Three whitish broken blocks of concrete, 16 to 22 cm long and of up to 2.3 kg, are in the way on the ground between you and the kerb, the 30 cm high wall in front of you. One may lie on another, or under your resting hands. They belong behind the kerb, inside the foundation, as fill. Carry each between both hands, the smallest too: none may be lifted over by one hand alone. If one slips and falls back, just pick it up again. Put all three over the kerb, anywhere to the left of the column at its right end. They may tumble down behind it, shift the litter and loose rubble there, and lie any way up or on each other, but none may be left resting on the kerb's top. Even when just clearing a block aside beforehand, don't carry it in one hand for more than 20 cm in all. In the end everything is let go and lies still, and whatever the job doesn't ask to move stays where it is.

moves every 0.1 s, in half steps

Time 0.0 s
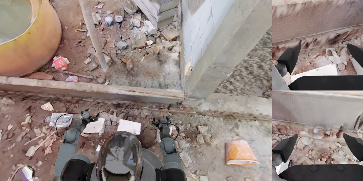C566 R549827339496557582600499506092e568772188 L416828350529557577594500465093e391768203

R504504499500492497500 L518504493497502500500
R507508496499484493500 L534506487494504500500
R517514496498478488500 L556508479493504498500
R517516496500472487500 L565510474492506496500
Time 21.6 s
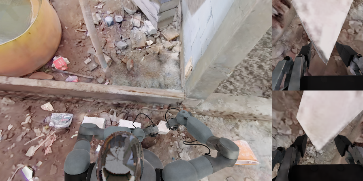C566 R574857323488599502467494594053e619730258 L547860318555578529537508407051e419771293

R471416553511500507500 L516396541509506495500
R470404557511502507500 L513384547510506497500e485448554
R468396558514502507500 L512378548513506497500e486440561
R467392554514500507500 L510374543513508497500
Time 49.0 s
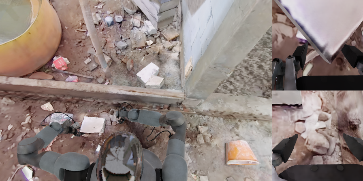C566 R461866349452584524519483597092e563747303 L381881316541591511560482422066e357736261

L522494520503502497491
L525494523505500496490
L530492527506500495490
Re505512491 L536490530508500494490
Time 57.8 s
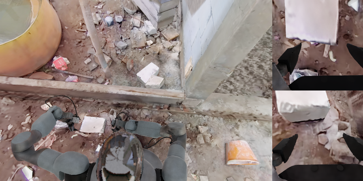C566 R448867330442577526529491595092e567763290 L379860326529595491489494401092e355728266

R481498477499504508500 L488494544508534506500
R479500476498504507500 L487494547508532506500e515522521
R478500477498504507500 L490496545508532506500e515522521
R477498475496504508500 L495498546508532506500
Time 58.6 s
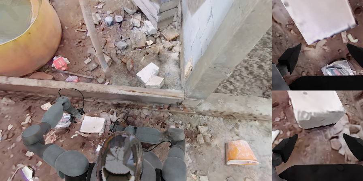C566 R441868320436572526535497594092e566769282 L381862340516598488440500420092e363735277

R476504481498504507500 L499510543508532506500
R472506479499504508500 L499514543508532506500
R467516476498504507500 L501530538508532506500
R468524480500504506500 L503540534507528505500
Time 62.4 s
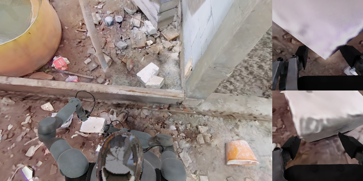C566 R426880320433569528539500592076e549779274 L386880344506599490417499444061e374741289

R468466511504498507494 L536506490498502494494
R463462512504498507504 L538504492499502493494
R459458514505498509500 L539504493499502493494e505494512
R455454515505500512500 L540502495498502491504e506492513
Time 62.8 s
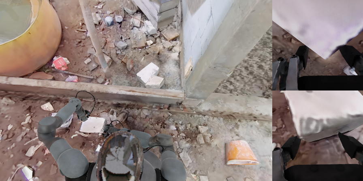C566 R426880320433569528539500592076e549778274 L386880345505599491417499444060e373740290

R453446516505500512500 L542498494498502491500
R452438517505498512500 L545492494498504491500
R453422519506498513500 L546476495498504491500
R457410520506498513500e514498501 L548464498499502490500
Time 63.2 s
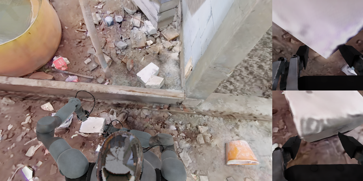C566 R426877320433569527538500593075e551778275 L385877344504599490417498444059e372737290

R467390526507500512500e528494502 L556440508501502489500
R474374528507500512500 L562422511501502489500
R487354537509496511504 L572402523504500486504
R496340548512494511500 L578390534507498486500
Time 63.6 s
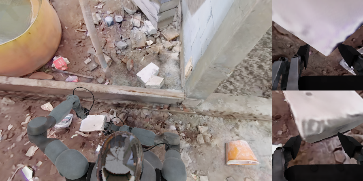C566 R430862324434570528537497593073e560775277 L389862346506599491418500442057e366729287

R504338554515494508500 L586384543511498485500
R510344552514494507500 L591386543511500485504
R513348549514492507504 L591388543511500485500
R543382548513494500504 L558394540512498493504
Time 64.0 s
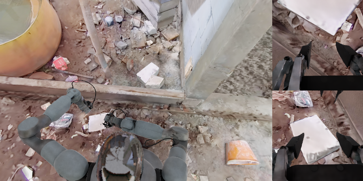C566 R433836333431566531533491594068e570767283 L403842354513599498420510441051e362721284

R558404548512496495504 L546398539510496494504
R553400547513494494504 L554396543512496493500
R551398554513494494504 L553398547513496494504
R552400556513496494504e547422537 L548400548513496494500
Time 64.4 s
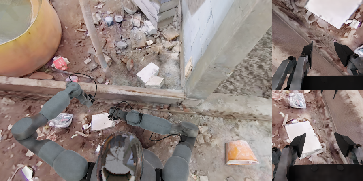C566 R445818342433566533529482594061e580756288 L411821362517598506422517439045e360716282

R553406563515496493504e545416538 L551404554515496493504
R554410567516496491504 L549406558515496493504e505500509
R553418573515496493504 L550414565515498493500e511506519
R551422580516496494504 L555420571514498491500
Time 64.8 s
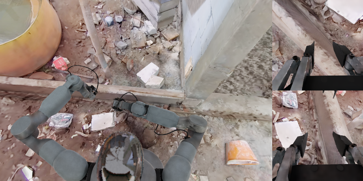C566 R456798357435566538524470592053e589739295 L423801376522596518425528440038e361715286

R549430589516498494504e524420522 L550430578514496491500
R550440591516500494504e518422521 L545436585515496493500
R545456582513500494500 L539452574512498495500
R541470570510500494500 L533462567510498497500
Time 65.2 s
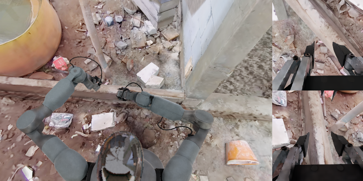C566 R464786373437564544522460589046e592726298 L432789391526593527428537442037e367714293

R534474565509498495500 L527468561509496495500
R535476567510498497500 L529472562509496495500
R536478571510500497500 L528476565510498497500
R535484567507502496500 L530478564510498497500
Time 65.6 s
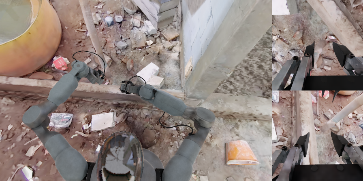C566 R470781385438563547519454587046e592721300 L438784403528590533430543443037e372715300

R532484569509500495500 L528482565509498495500e535516533
R530488569510498497500e490478513 L530484566509498495500e538518533
R532490572510500497500 L530490564509498495500
R535500573509500495500 L530498564509498495500
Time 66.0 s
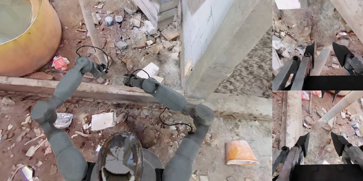C566 R475779399438561550517448584046e590718302 L445781416530587540431549446037e380717307

R532502572509500495500 L528500565509496495500
R534504571507500496500 L527500563507496496500
R532512569507500496500 L527508563507498496500
R534520571510500497500 L528518565509498495500
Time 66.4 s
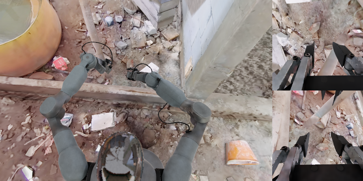C566 R480779412439559553514442580046e585717305 L452781429533583546434555449037e389718313

R531526568510500497500e472522513 L523524559507496496500
R532540562507500496500e468528511 L521540550506496498500
R528546558506498498500 L523548546506496498500
R528550555506498498500 L522554542506496498500
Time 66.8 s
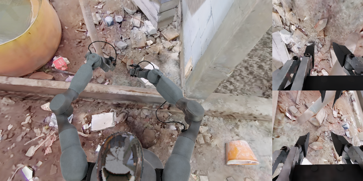C566 R485786424438556555511437577046e578722308 L458788440534579551436559451037e399722318

R528558549506500498500 L518560534505496496500
R526568541505500496500 L513566528503494497500
R524570535505498496500 L509572524503494500500
R521570532506498498500 L513570518504496499500
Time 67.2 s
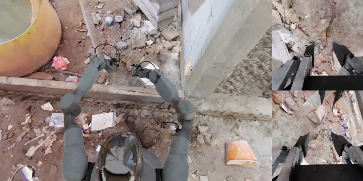C566 R487796431438555556509434575046e570726310 L462798446534576555439562451037e407726320

R523574528 L509572514503496497500
R528566518 L492564509500494500500
R533552514502502496500 L481548505500494503500
R552534503502504496540 L456518516500494503540
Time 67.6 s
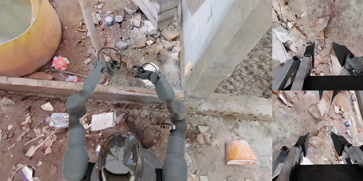C566 R492808435438554557508432573051e562733311 L461810449532575557440563451042e414730321

R563526491499506496540 L440504522500494503540
R567522486497504497537 L435492526500494503540
R542514488499502498518e531512484 L453494516500496503526
R516470484500500500507e550494484 L477466504500498500515
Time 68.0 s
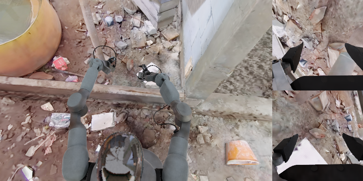C566 R502812433441556558508432573091e568734309 L451809452529576558441562449086e417729322

R503424482 L492434491500500500507
R498432491 L503442497
R492470496 L518476500e492504496
R495504494 L515504496
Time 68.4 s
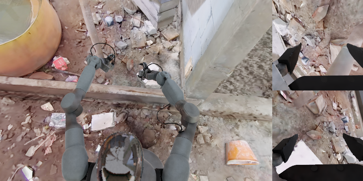C566 R502802431440555558509432573092e576730307 L450800452529576559441562449092e410726321

R502506496 L505506496
R503506497
R503506497
R504504499
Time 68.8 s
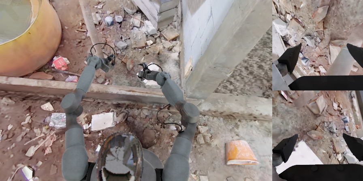C566 R502802431440555558508432573092e577730307 L450801451529576558441562449092e410727321

hold
hold
R500464482 L499468483
R498430463 L497438469
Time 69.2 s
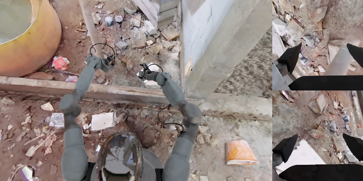C566 R504799429442556559509433574092e580728305 L449798449528577558441561448092e405727319

R489406447 L502422456
R479410434 L513426447
R480448454 L513456466
R483478483 L512484487
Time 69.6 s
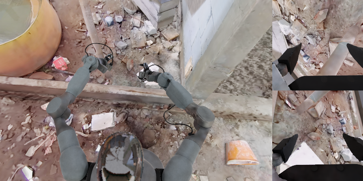C566 R502786420441556558509432573092e592722300 L449787442529576558441562449092e393725314

R492496496 L506498498
hold
R497496500
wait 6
R490496485497504500500 L489500481497500500500
R480492467493506501500 L478502461493500501500
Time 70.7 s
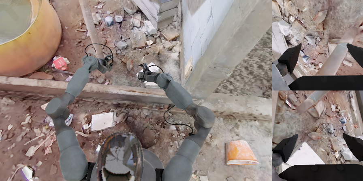C566 R501786418442557559510434574092e592722299 L447787439529577557441561447092e391724313

R465504446491504502500 L469504445490500501500
R463518440488504502500 L476504437488502502500
R460530434488504502500 L474506435488502502500
R461534438488506502500 L476510437490502501500
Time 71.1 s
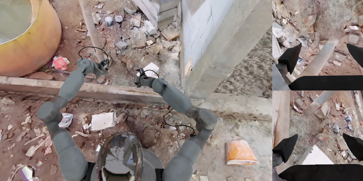C566 R495789407445560557515439578092e595723297 L440789427528582550440556442092e382724307

R464540439487506503500 L473514437490502501500
R464540442488504502500 L472516435488502502500
R468542443488506502500e498536488 L474518438488502502500
R466544445488506502500e495538488 L473522439488502502500
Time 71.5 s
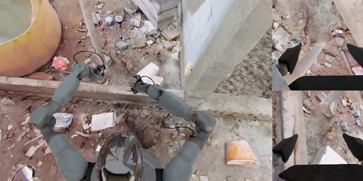C566 R489797396447564555520446582092e595728295 L434792414527586543440550438092e375724300

R462546443488506502500 L471524438488502502500e472512466
R462544446488506502500 L473528439488502502500e474512467
R464544444488506505500 L474530441490502501500
R465546446488506505500 L474530441490502501500
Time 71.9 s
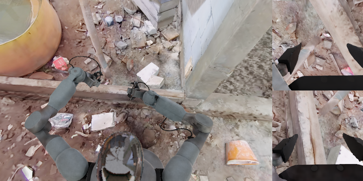C566 R484806386449568553526453585092e593735294 L427798402526590536439544434092e369725294

R466548445488506502500 L474536441488502502500
R465546446488504502500 L477540441486502502500
R465546446487504503500 L475542443486502502500
R467548449487506503500e483520501 L473544447488502502500
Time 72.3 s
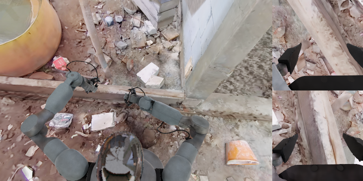C566 R479815378451571550529460587092e591740292 L422805392526592528438538431092e366725289

R466548447488508502500e481518503 L473548447488502502500
R469550448490506501500 L476548447488502502500
R466552445488504502500 L476548450488500502500
R469554445486506502500 L477552451488500502500
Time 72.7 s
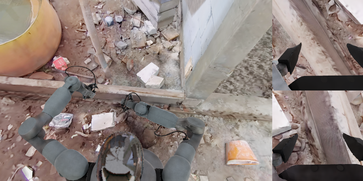C566 R472825367453575547535468588092e587746292 L416816380524595520438531428092e363726285

R469550448487506503500e476520502 L477554451487502500500e497518484
R470548452488508502500e477516507 L477556454487502500500e500520487
R473552452489506499500 L475556458488500502500
R469552450488506502500 L476556460488500502500
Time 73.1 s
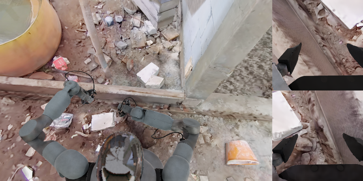C566 R467835357454578543541475588092e582750292 L411827371524596511437524426092e363729282

R473556449488506502500 L478562458487500503500
R473554449488508502500e473516505 L481564461487500503500
R472552451488508502500e471508512 L483562462488502502500
R471552454490504501500 L479564466488502502500
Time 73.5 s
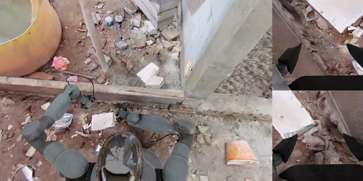C566 R462844349455580540546482587092e578754292 L408837364523597503437518425092e364731282

R473552455488506502500 L479566466488500502500
R473554452486508502500 L482566466488500502500
R473552452488508502500e467516504 L480566467487500503500
R473552455488508502500e467510510 L483566470487500503500
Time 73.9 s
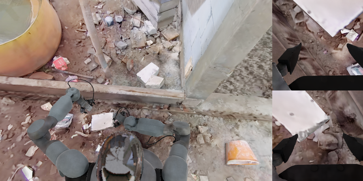C566 R457854340456583535551491586092e572759290 L404850358522597495436510424092e367736284

R478550458490504501500 L482562473488500502500
R485532473494504500500 L486544480493500501500
R488528476494504500500 L488534486494500502500
R485526476493502501500e479498510 L493532488494500502500
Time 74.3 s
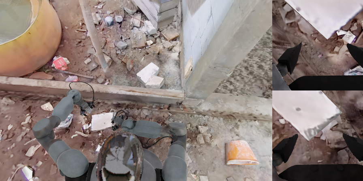C566 R453862333457585531554496584092e567762290 L401860353521597489436505423092e371740287

R486526478494502502500e480494514 L494532487493502501500
R491520486497502500500 L491528489
R493516488 L492522494
R490514488 L495518491498500501500
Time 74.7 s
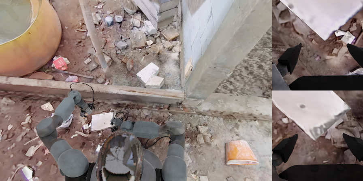C566 R451865330457585530555498583092e564762291 L400865352520597486436502423092e374743288

R493514488497502500500e488496510 L498516491496500501500
R494512490e489492512 L499516493
R494510492498500501500 L498516494
R494510492 L498514494497500500500
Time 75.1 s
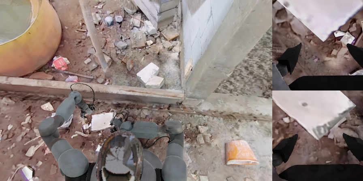C566 R451867329457586529556500583092e563761292 L400868351520597484436501423092e375744289

R496508493 L499510496
R495504494
R496502495
R496502495
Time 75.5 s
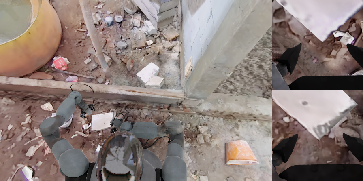C566 R451868328457586529556500583092e562762292 L399869350520597484436500423092e376745290

R496500495
R496500495
R497500497
R497500497
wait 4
R496530501500502500500 L507528496500502500500
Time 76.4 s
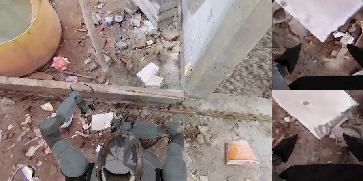C566 R450869328457585529556500583092e561762292 L400870351520597484436500423092e377746290

R491560502 L514556491
R497572500500504497500 L513566484498504501500
R501552510 L504546483
R495532512 L504528486
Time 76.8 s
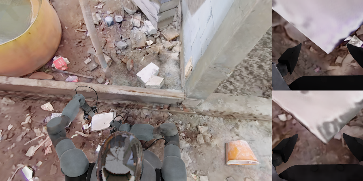C566 R448879328458586530558500582092e555766290 L403879349520597483434500425092e383750292

R490518516500500500494 L505518488500498500494
R492514512500500500494 L510516487500500500494
R493508514502500499487 L511508488500500500487
R491502511502500499487 L515504487500500500487
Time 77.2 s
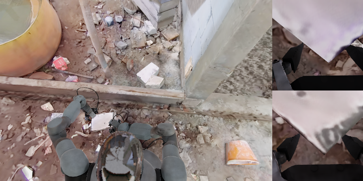C566 R445881330458586530557500582082e551767290 L405882347520597484435501424082e383751291

R488496507500500500487e494508492 L514502491499500498487
R487492506501500502487e498508491 L515502493499502498487
R481488503501500504487 L522502495500502497487
R476484502501500504487 L529502497499502496487
